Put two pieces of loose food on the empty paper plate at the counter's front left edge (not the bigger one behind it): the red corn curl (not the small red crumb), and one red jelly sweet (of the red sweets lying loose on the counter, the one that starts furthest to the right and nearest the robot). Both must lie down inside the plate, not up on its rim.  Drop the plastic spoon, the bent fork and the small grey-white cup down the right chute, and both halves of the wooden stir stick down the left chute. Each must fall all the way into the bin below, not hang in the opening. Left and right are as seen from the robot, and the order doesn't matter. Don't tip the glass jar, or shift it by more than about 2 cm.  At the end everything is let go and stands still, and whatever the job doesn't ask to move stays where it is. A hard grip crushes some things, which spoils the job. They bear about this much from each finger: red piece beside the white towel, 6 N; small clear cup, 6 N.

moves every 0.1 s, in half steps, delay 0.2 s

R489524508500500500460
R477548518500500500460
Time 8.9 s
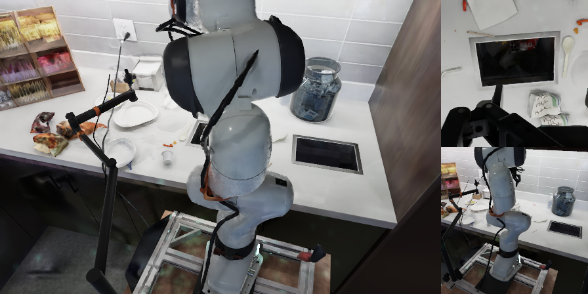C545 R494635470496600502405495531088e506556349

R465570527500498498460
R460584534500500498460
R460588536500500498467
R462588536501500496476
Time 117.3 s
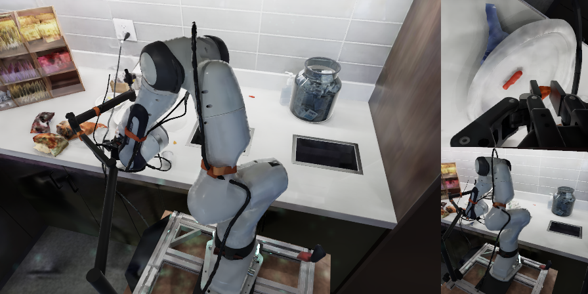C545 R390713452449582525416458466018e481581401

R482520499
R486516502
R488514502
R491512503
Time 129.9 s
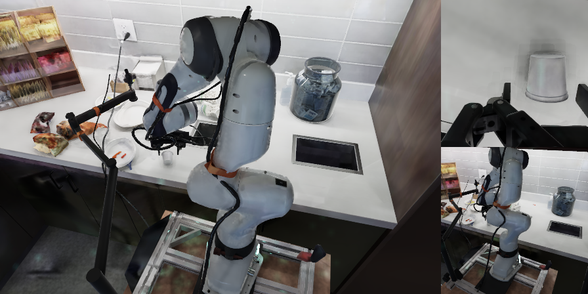C545 R446714451488599499402488485072e506567390

R482524511
R484522512
R484520512
R486520512
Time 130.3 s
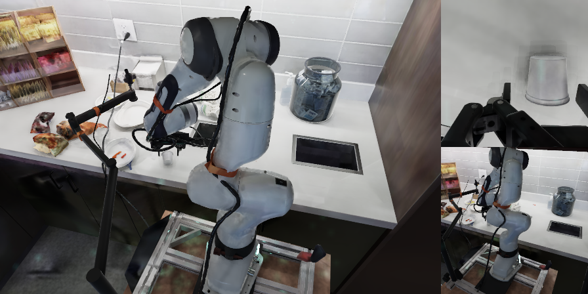C545 R446715451488599499402488485072e506568392

R486520512
R486520512
R484520512
R484520510
R487518508
R489514506
R491512507
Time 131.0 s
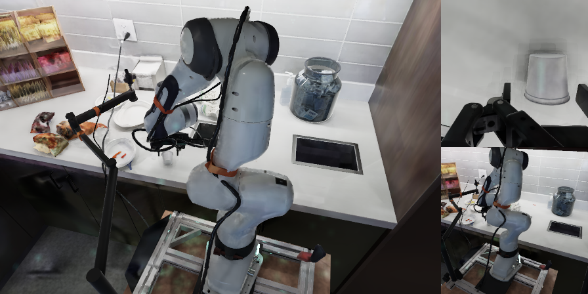C545 R445716451488599499402488485072e506568393

R491512507
R491512507
R491512507
R491512507
R491512507
R491510505
R493508503
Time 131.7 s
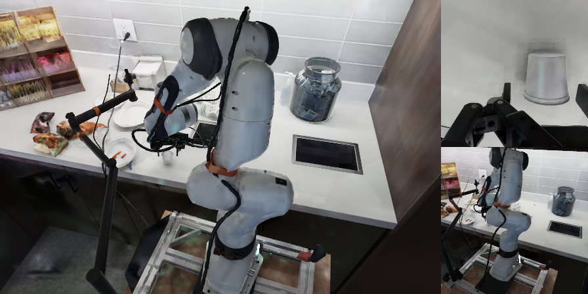C545 R445717452488599499402488485072e506569393

R498504502
hold
hold
hold
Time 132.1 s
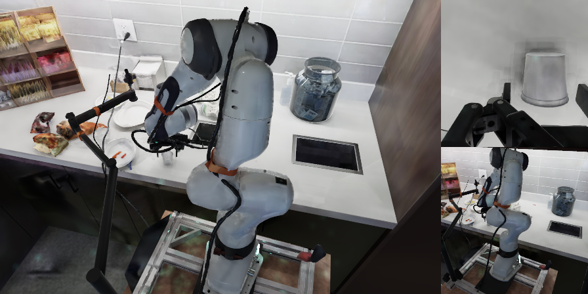C545 R444718452487599499402487485072e506570395

hold
R500498502502500500488
R502498502500500500488
R502498500500500500491
hold
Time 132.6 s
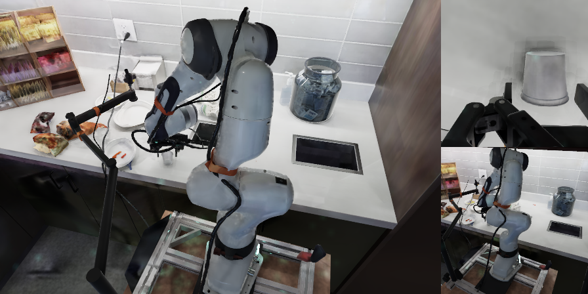C545 R444718452487599500402487485065e506570395

hold
hold
R502498498500500498489
R502498498500500498489
R502498498500500498491
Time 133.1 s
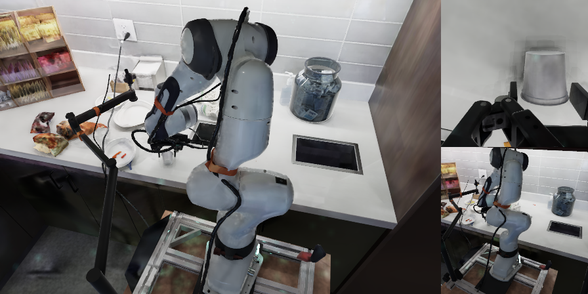C545 R444718452487599500402487485059e506570395

hold
hold
hold
hold
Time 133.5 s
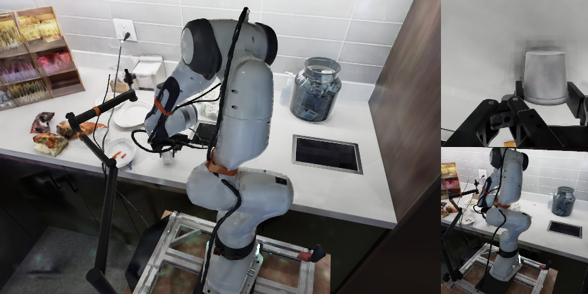C545 R444718452487599500402487485049e506570395

hold
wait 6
R504476499
R509456497
R509436497
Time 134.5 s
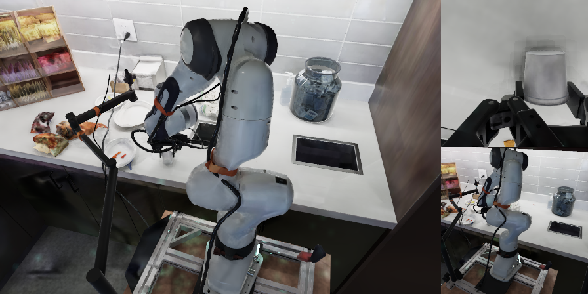C545 R444718453487599500402488485049e506569394

R511424494
R515420492
R518420489
R518446487
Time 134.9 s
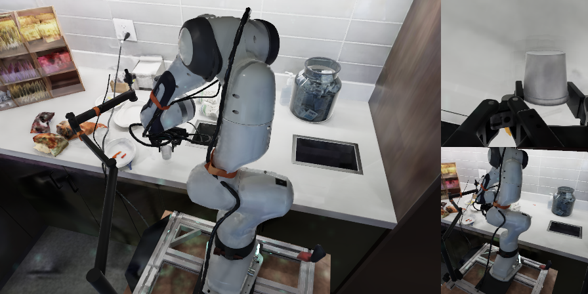C545 R444710454488599501402488486049e505566388

R514468486
R512490486
R506500487497496504500
R504504490495496505500
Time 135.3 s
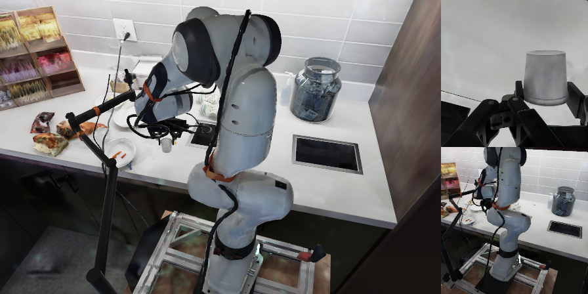C545 R445701454489599502401489486049e504562380

R501502492497496506500
R501502494497496506500
R499502494497496506500
R499502494497496506500
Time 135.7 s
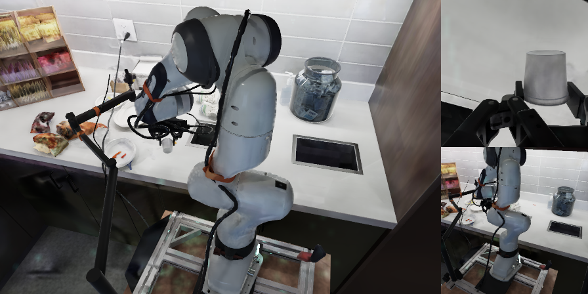C545 R446701453489599501401490486049e504561379

R499502494497496506500
R499502494497496506500
R499502494497498504500
R497502493497498504500
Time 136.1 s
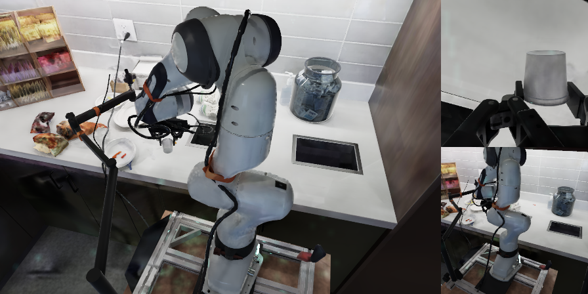C545 R446701453489599501402490486049e504561378

R497500493497498504500
R497500493497498504500
R527500496
R555500499
R581498501
R597498502
R599496500498496500500
